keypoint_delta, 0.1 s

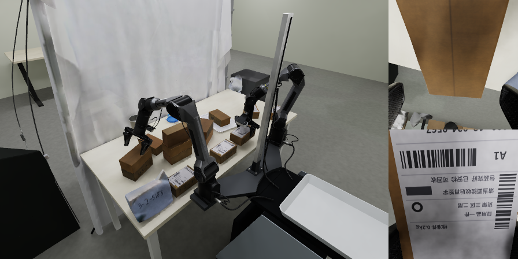R 312 740 1066, 1 100 0, -70 0 72, 78. L -296 659 812, -33 88 -33, 84 11 -53, 98. Camera 815, 0 56 83, 100 0 0

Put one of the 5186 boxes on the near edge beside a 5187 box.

R500502497492500508508500493 L498496499500502501493497506
